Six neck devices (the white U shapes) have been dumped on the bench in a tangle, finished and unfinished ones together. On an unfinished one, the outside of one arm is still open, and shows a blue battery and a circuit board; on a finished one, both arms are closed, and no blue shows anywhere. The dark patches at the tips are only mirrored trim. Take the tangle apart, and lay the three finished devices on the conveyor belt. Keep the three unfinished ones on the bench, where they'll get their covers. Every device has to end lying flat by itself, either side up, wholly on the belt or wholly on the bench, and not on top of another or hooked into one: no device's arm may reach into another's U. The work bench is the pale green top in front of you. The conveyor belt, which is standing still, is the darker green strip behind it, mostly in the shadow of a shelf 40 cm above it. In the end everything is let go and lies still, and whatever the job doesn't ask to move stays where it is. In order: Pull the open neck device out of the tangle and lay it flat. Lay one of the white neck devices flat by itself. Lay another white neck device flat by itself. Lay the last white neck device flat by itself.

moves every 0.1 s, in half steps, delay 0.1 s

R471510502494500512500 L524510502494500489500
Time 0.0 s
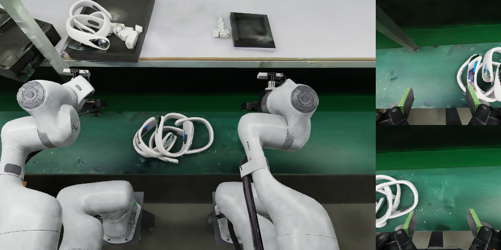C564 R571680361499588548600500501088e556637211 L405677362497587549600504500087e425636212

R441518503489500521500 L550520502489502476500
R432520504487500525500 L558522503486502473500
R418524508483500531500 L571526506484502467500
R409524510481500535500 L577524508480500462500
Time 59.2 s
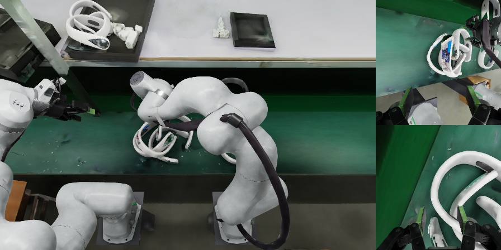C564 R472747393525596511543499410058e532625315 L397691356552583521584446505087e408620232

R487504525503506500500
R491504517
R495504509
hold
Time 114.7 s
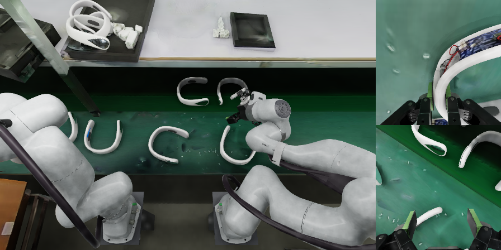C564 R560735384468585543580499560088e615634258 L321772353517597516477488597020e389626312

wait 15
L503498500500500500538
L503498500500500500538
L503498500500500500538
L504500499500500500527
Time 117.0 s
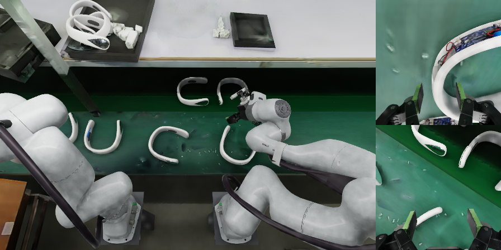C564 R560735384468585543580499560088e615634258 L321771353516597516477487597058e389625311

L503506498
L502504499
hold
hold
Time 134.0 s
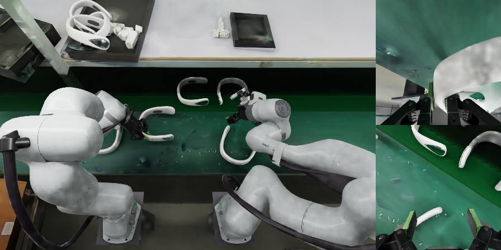C564 R560735384468585543580499560088e615634258 L449757361555581480534500594018e420612297

L476506582500460500490
L474506587500458500490
L473506592500456500490
L474506584500458500490
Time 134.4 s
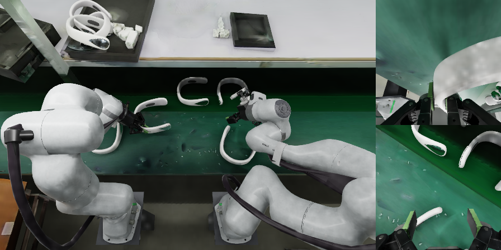C564 R560735384468585543580499560088e615634258 L445757373557581491516500599018e419614302

L472508588500456500490
L470508592500454500490
L473508582501458502490
L471508586501458502490
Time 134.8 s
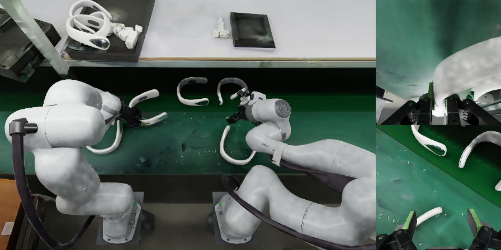C564 R560735384468585543580499560088e615634258 L441758385558582502496499600018e419616306

L469510590501456502490
L471508583500460500490
L468510589500458500490
L466512593500454500490
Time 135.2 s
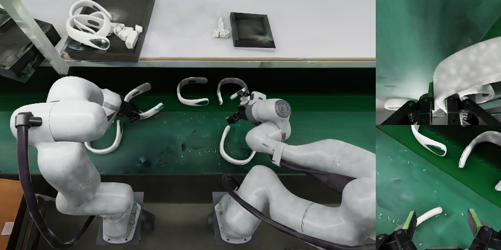C564 R560735384468585543580499560088e615634258 L437759396556582513479499598018e419618310

L467510584501458502490
L466512587501456502490
L467514591501454502490
L471512583500458500490
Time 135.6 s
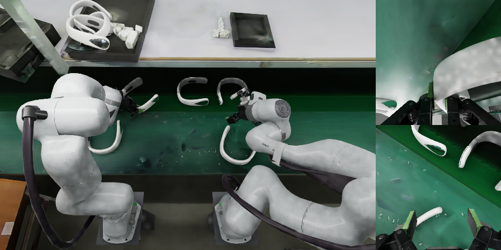C564 R560735384468585543580499560088e615634258 L432760408552582524460498592018e419621315

L472518585500458500490
L472520591501456502490
L474520581501460502490
L475526578500460503490
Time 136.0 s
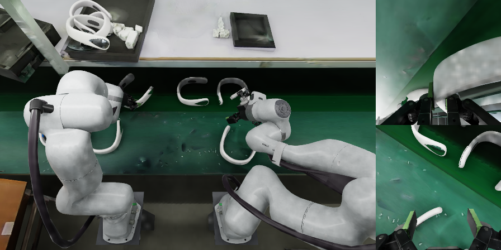C564 R560735384468585543580499560088e615634258 L427762419547582534444498583018e419625321

L477528571500462503490
L479526564500466503490
L485528552501470502490
L488528543501474502490
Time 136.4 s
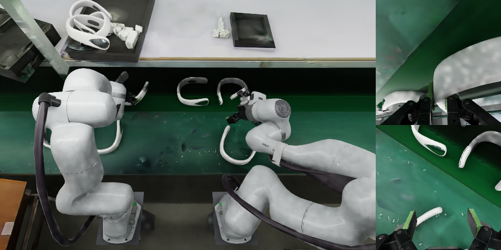C564 R560735384468585543580499560088e615634258 L424765429541582540432498573018e419629327

L490526533500478503490
L491524527501480504490
L493516521501484504490
L497514515501488504490
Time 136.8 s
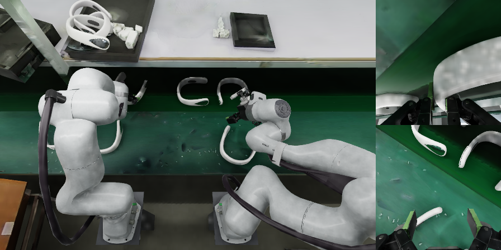C564 R560735384468585543580499560088e615634258 L422769433538582543426498567018e419633330

L499514511501492504490
L497516510501492504490
L496518508502492503490
L496516508502494503490
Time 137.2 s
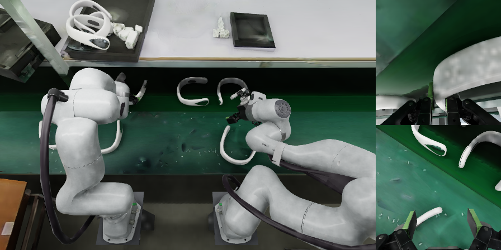C564 R560735384468585543580499560088e615634258 L422771434537582544425499566019e420634332

L495512506501496504490
L495506506502496506490
L495502506502496506490
L495500504502496506490
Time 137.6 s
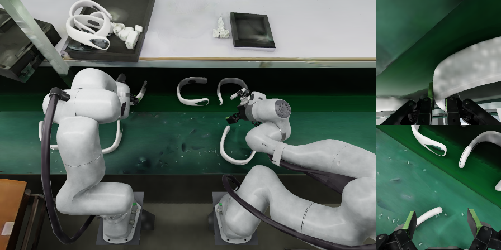C564 R560735384468585543580499560088e615634258 L422773434537582544424499565019e420636333

L495500504502496506490
hold
hold
hold
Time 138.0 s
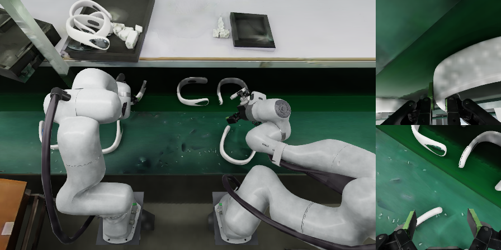C564 R560735384468585543580499560088e615634258 L422773435535582545423497564019e420636333

hold
hold
L496500501500500500540
L497500500500500500540
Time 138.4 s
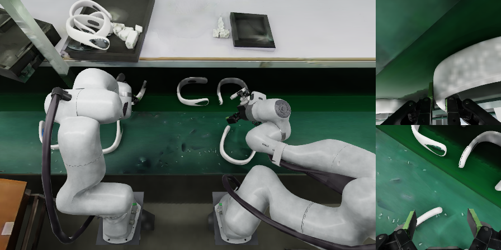C564 R560735384468585543580499560088e615634258 L422773435534582545423496564019e421636333

L500500500500500497540
L503500498499500498529
L504502495499500498515
L504504495
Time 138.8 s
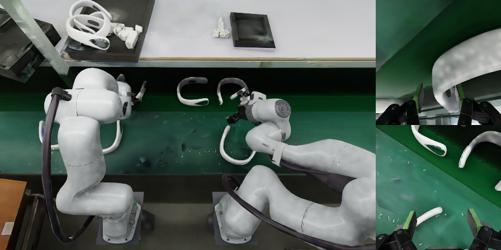C564 R560735384468585543580499560088e615634258 L421772436533582546423496564057e421636333

L504504495
L502504496
L502502496
L502502496
L502500496
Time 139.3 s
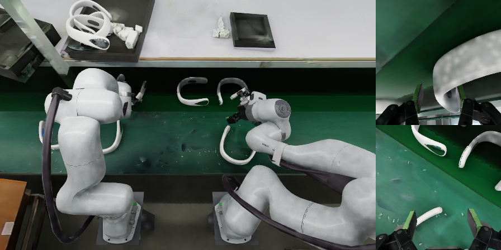C564 R560735384468585543580499560088e615634258 L422773435534582546423496564059e421636333

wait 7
L488468484
L475440468
L470404442500500500510
L470376419499502498510
L478386410499504498529
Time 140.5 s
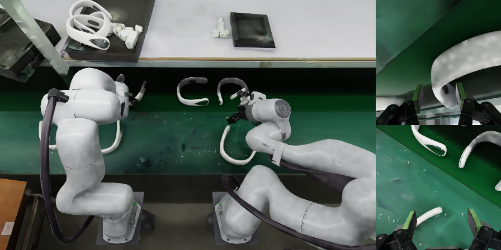C564 R560735384468585543580499560088e615634258 L418768433533582546422496563063e420632330

L488410413499504498520
L494440424499504498519
L495462438497504500505
L494474454
